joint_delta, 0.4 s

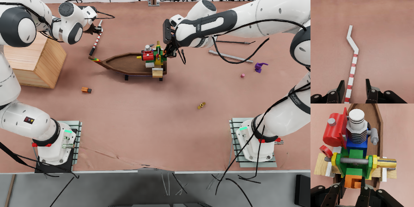R joints 28 12 18 -128 36 155 -76, 410 -58 172, 1 46 -89, 100 -2 1, 29. L joints -18 25 6 -128 11 179 -20, 636 371 95, 44 -6 -89, -8 -100 3, 42. Camera -225 8 1027, 37 -1 -93, -2 -100 0

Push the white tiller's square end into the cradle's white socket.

R500500500500500500500471 L513559507526549553567500
